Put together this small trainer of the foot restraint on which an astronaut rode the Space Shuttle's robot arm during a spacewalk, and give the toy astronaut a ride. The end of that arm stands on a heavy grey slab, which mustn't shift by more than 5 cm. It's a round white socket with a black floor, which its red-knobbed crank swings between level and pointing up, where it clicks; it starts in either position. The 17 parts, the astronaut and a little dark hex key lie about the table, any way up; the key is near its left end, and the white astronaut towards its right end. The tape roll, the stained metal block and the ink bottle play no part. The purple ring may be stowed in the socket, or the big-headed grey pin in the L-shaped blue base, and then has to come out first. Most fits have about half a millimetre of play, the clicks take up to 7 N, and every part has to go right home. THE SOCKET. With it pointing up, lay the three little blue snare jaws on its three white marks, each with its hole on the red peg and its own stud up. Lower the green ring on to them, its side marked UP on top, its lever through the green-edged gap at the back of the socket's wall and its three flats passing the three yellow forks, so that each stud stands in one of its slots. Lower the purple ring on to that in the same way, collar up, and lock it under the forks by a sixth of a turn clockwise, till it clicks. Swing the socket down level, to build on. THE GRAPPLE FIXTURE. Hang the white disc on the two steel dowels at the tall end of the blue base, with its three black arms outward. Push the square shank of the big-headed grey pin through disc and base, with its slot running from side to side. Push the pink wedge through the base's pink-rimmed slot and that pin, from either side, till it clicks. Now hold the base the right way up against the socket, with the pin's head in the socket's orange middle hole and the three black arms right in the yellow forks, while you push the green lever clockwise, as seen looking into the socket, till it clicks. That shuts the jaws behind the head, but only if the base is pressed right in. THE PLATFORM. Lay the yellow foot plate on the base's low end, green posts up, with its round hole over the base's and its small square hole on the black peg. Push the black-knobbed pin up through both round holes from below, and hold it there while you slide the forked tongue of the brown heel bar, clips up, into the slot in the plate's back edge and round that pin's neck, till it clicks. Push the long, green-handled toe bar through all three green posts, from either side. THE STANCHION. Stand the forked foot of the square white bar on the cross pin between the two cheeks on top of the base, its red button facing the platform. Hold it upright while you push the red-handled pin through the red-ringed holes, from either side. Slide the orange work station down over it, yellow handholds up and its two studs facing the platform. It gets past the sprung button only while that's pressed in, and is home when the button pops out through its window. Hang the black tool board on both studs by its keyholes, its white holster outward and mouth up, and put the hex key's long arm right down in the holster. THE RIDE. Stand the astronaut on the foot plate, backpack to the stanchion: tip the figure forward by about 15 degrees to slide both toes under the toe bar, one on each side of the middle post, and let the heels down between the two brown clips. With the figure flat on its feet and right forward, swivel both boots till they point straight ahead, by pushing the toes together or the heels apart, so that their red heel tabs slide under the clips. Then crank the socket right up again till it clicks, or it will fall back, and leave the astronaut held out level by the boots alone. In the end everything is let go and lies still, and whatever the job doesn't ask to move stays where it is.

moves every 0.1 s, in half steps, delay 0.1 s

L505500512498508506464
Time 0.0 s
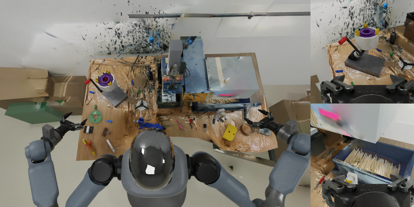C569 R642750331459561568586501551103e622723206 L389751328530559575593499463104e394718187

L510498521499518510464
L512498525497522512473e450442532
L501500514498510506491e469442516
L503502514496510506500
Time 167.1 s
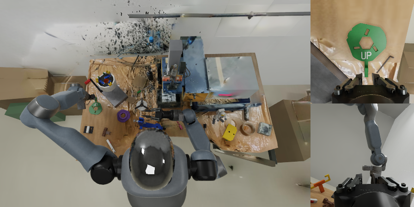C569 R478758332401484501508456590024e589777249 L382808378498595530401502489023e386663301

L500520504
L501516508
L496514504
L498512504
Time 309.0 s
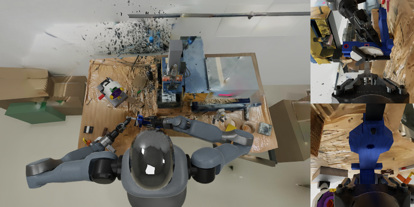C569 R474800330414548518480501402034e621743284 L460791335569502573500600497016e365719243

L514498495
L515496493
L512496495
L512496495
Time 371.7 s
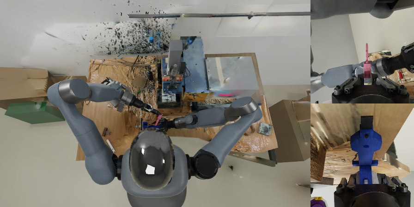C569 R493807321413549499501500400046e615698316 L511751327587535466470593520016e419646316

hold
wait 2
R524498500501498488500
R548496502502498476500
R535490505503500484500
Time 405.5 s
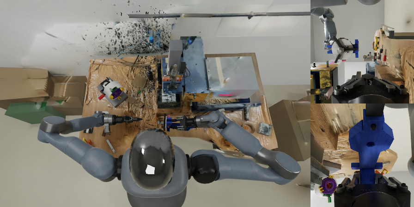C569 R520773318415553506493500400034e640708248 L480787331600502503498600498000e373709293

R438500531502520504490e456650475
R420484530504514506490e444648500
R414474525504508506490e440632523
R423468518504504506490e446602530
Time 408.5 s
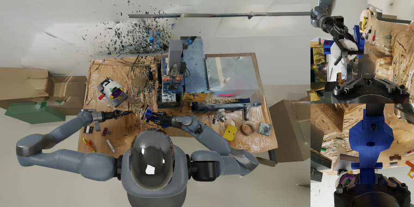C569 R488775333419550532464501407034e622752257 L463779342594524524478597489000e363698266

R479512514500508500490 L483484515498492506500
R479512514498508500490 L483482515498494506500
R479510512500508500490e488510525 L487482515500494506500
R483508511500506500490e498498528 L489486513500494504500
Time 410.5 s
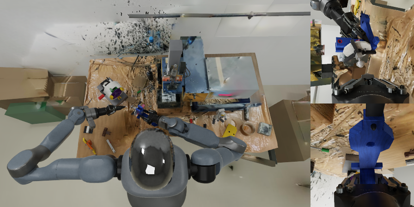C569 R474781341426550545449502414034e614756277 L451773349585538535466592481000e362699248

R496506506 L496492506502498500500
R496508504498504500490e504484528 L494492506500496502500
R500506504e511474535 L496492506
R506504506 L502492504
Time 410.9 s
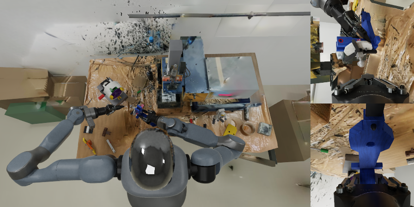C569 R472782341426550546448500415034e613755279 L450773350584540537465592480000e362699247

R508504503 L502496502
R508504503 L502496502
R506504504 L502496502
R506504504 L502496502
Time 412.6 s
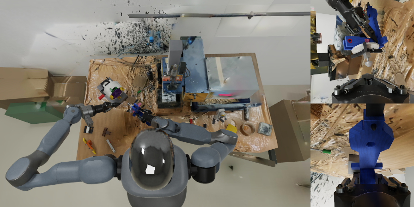C569 R466785346432550553439502420034e605758288 L444770354578547542461588475000e362701241

R480512506498506500490e478500528 L487490511500496506500
R481512512500508500490e477498536 L483490511498494506500
R473508516502506500490 L481488514498492506500
R473512512500506500490 L481488512499492508500
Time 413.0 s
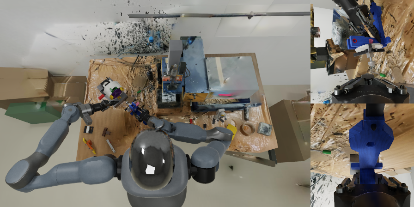C569 R462787348435550557435502424034e600760293 L441768356574550545458586472000e363701239

R475512514500508498490 L481488512498494506500
R477514512500508498490e466504527 L481486514500494506500e500492498
R475512510498508500490e468498533 L479490514499492508500e500490498
R483508511 L486498505496494506500
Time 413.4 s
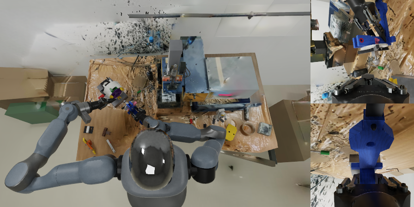C569 R457790352439551561430502428034e592763296 L436765360567555549455583469000e363701238

R481502514 L488496505498496504500
R481502519 L483494509498494506500
R478500522502502500490e476490532 L479490514498492506500
R480502522e479486536 L481488514498494506500
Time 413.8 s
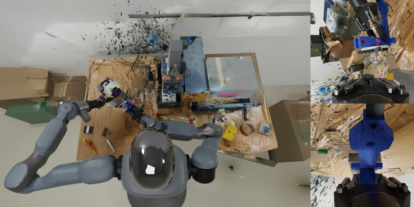C569 R453790354439551561430502429034e589762300 L433764361564558551453581466000e363701237

R479500520 L483490511498494506500
R483500519 L483490511498494506500
R483500515 L487492509500496504500
R485500515 L489492509500496504500
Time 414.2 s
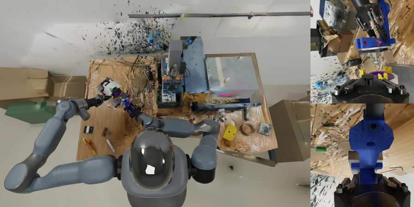C569 R449791358440550562430502429034e585760305 L430762364559561553451579463000e363701237

R487500513500502500490e486484525 L487494507498496504500
R493500511e492482527 L492494505
R494496506 L495498508500498502500
L495502512500496504500
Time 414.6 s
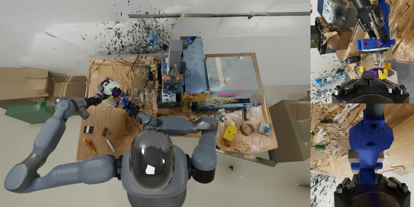C569 R448791360440550562429502430034e583759308 L428762365556563553450577461000e363701238

L495502512
L499502510498498502500
Re501486514 L497502510498496502500
Re501484516 L495502510
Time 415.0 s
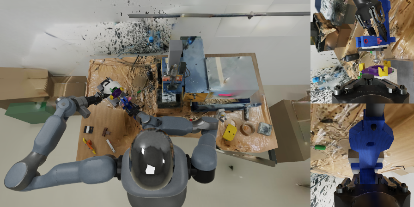C569 R448791360440551562429502430034e583758309 L427762367554565554450576459000e362701240

L497502508500498502500
L497502510500498504500
L497504508
L499502508500498502500
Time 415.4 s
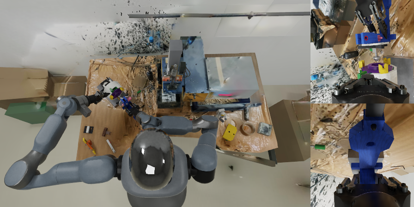C569 R447790360440550562429502430034e583757310 L427762368552565555449575459000e362700241

L495502510498496502500
Re503486512 L497504508
Re503486512 L497502510500498504500
L495502510
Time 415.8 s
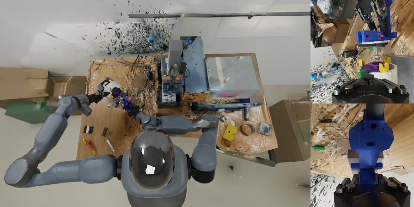C569 R447790360440550562429502430034e583756311 L426763371550567555449574457000e362700243

L498500504
hold
hold
hold
hold
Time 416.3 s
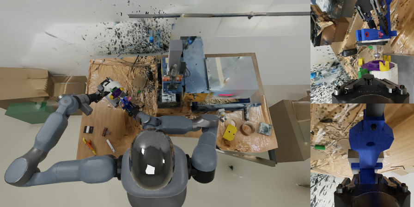C569 R447791360440550562429502430034e583755312 L426763371549567555448574457000e362700244

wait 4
R489502511
R479502520498500502490
R475498520
R487496513
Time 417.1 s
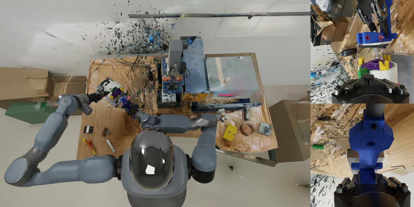C569 R445791363440551562429501430034e581755313 L426763371549567555448574457000e362700243

R487498509
R487500509
R487498511
R489498509500500502490
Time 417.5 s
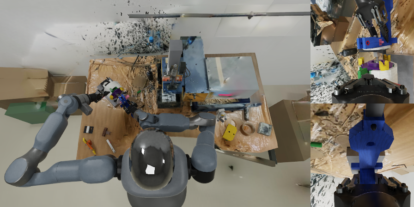C569 R443791364440550562429501430034e579755314 L426763371549567555448574457000e362700243

R489496509
R488496507
R489496509
R488498505
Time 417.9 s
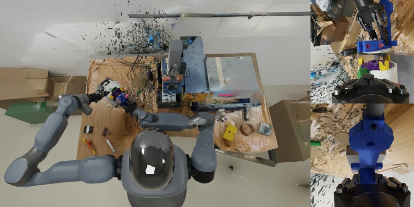C569 R442791366440550562429501430034e577755314 L426763371549567555448574457000e362700243

R492496503
R496496500
R496496500
R498496500
R498496500
R498498498
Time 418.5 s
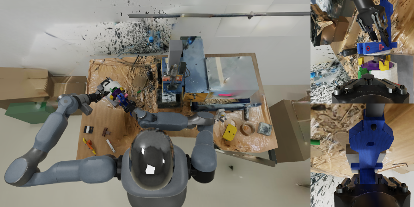C569 R441791367440550562429501430034e576755315 L426763371549567555448574457000e362700243

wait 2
R496500500
R494500502500500502490
R494500506
R497502508
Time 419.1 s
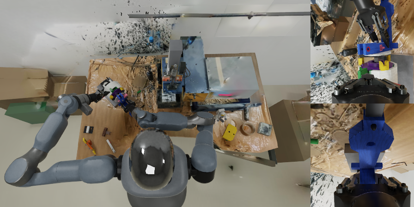C569 R440791367439549562429500430034e576755315 L426763371549567555448574457000e362700243

R494500506
R497500508
R497500508
R497500508
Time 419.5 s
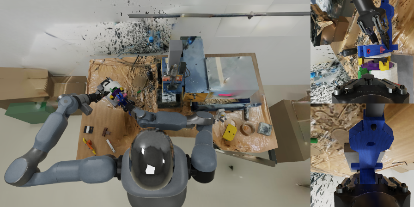C569 R439791368439549562429500430034e575755315 L426763371549567555448574457000e362700243

R495500508
R495500508
R494500506
R496500504
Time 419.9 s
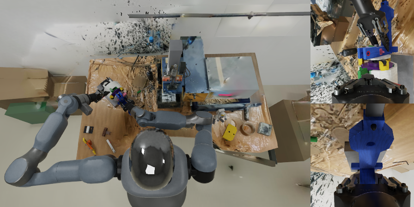C569 R438791369439549562429500430034e574755316 L426763371549567555448574457000e362700243

R496500504
R496502504
R494500504
R500500500
hold
R502500500
hold
R498496502
R496494504
R496494504
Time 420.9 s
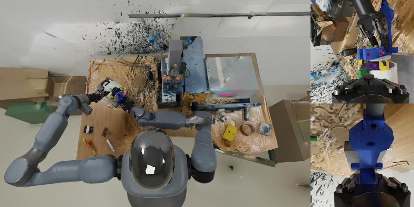C569 R437791369439550562429500430034e573755316 L426763371549567556448574457000e362700243

R496494502
R496494502
R496494504
R496494504
R496494502
R496494502
R496494504
R496496502
R494496502
R494496502
R494496502
R494496502
R494496502
R494496502
R494496502
R494496502
R494496502
R494496498
R494496494
R494496494
R494496496
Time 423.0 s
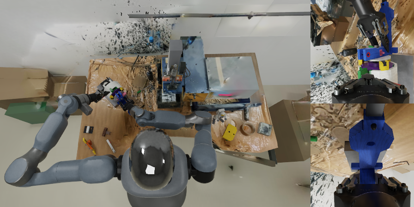C569 R437791369440550562428501430034e573755316 L426763371549567556448574457000e362700244

R494496496
R494496496
R494496496
R494496496
R494496496
R494496496
R494496496 L502500504
R494496496 L506500506
R494496496 L508500505498500498500
R494496496 L508500505
R494496496 L507500508
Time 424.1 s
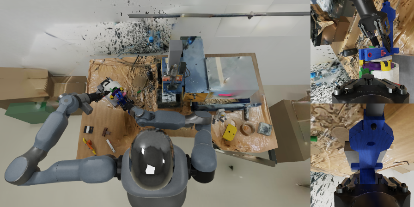C569 R437791369440550562428501430034e573755316 L427763372550567555448574457000e362700245

R494496496 L506500506
R494496496 L506502506
R494496496 L506502506
R494496496 L508502505
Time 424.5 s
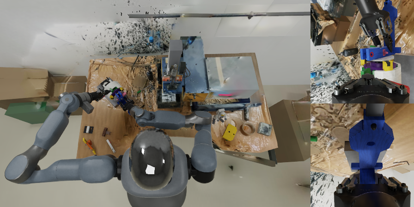C569 R437791369440550562428501430034e573755316 L428763373549567555448574457000e362699247

R494496496 L508500505
R494496496 L508500505
R494496496 L508500505
R494496496 L508500505
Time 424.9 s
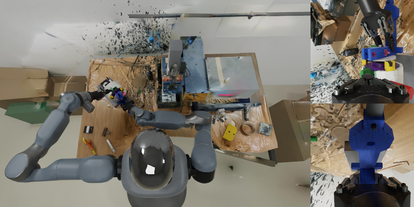C569 R437791369440550562428501430034e573755316 L429763375549567555448574456000e362699248

R494496496 L510502505
R494496496 L508502505
R494496496 L508502505
R494496496 L508502505
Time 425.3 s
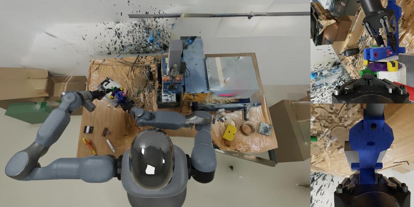C569 R437791369440550562428501430034e573755316 L430763376549567555448574457000e362699250

R494496496 L508502503
R494496496 L508502503
R494496496 L510502505
R494496496 L510502505
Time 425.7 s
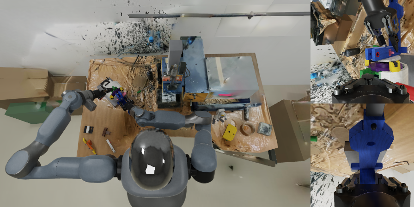C569 R437791369440550562428501430034e573755316 L431762377549567555448574457000e362698251

R494496496 L508502503
R494496496 L508502505
R494496496 L508502505
R494496496 L508504503
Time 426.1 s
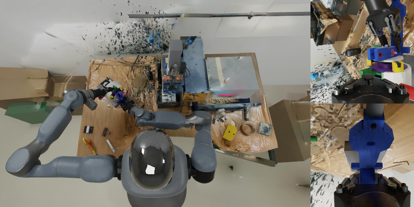C569 R437791369440550562428501430034e573755316 L433762378549567555448574457000e362698253

R494496496 L508504503
R494496496 L508504503
R494496496 L508502503
R494496496 L506502504
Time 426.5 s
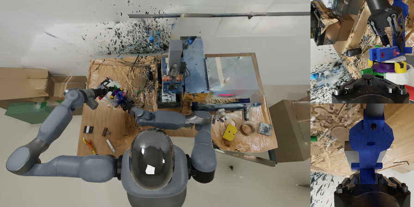C569 R437791369440550562428501430034e573755316 L434762379549567555448574457000e362697255

R494496496 L508504503
R494496496 L506504506
R494496496 L508504503
R494496496 L510502505
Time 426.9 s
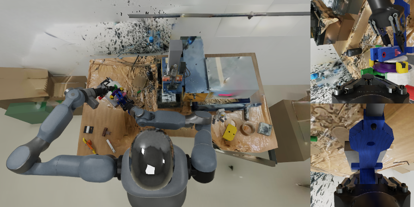C569 R437791369440550562428501430034e573755316 L434762380549567555448574456000e362697256

R494496496 L500500500
R494496496
R494496496
R494496496
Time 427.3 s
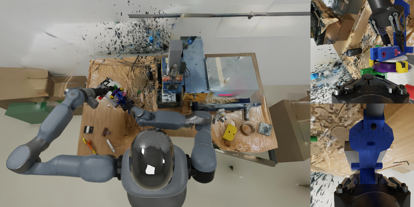C569 R437791369440550562428501430034e573755316 L434762380549567555448574456000e362697256

R494496496
R496500498
R500502500
R500502500500500500490
R502502498
R504502496
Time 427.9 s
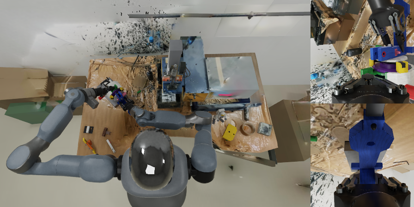C569 R437791369440550562429501430034e573755316 L434762380550567555449574456000e362697256

R506502494
R505502492
R500500500
R500500500
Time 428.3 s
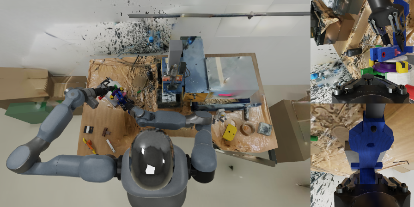C569 R438790369440549562428501430034e573755316 L434762380550567555449574456000e362697256

hold
hold
hold
R500502500
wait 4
R500502500500500500514
R500500500500500500512
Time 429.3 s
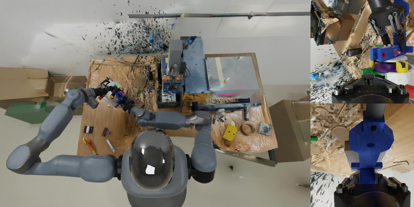C569 R438790369440550562428501430034e573755316 L434762380550567555449574456000e362697256

R500500500500500500509
hold
hold
hold
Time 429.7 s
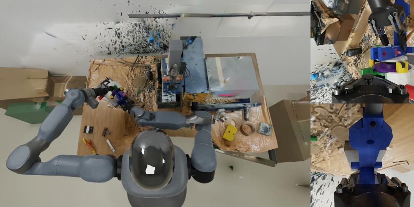C569 R438790369439550562429501430044e573755316 L434762380550567555449574456000e362697256

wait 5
R508496493500500500539 L496494494
R515490485500500500539 L489490489
R519486481500500500529 L485484485
R516486479500498500510 L487482485
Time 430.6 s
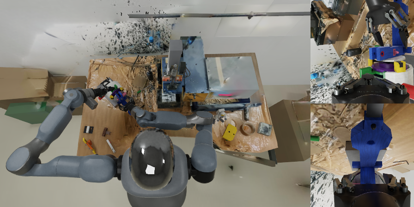C569 R440789368440550563428501430078e575755315 L433762378550567555449574456000e362698254

R518484479 L487482485
R518484479 L487484485
R516484479 L487482485
R511490485e514488505 L491488489
